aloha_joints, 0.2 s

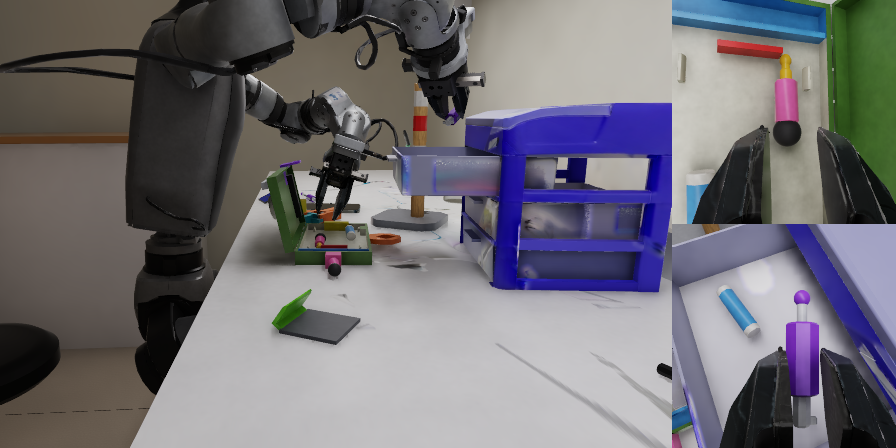R joints -50 -81 15 -4 57 50 52, 326 -173 213, 45 63 -63, 81 -58 1, 14. L joints -65 42 -56 -19 -40 63 -52, 183 -22 60, -33 -57 -76, -94 15 30, 21. Camera 85 -795 208, 14 97 -21, 99 -14 0
[-1.137, 0.731, -0.981, -0.325, -0.699, 1.102, -0.903, 0.26, -0.867, -1.408, 0.258, -0.065, 0.992, 0.881, 0.903, 0.18]

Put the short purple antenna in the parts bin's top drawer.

[-1.091, 0.640, -1.033, -0.355, -0.648, 1.129, -0.781, 0.26, -1.038, -1.300, 0.437, -0.093, 0.891, 1.053, 0.853, 0.00]
